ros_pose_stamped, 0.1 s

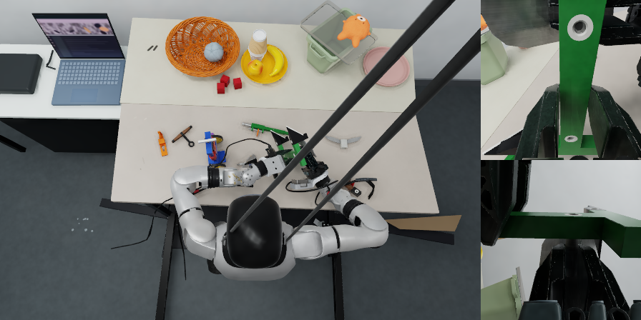R 283 -155 177, 74 55 38, -34 -19 92, 9. L 284 -126 129, 49 -86 -15, -83 -41 -37, 20. Camera -37 39 1046, 31 0 -95, 1 -100 1
right_pose: {position: {x: 0.2831, y: -0.1554, z: 0.1773}, orientation: {x: 0.234, y: 0.503, z: 0.734, w: 0.392}}
right_gripper: {position: 0.0085}
left_pose: {position: {x: 0.2840, y: -0.1265, z: 0.1292}, orientation: {x: 0.570, y: -0.501, z: 0.615, w: 0.214}}
left_gripper: {position: 0.0199}

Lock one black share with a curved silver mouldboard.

right_pose: {position: {x: 0.2830, y: -0.1553, z: 0.1772}, orientation: {x: 0.235, y: 0.503, z: 0.734, w: 0.392}}
right_gripper: {position: 0.0249}
left_pose: {position: {x: 0.2837, y: -0.1265, z: 0.1289}, orientation: {x: 0.570, y: -0.501, z: 0.615, w: 0.214}}
left_gripper: {position: 0.0000}
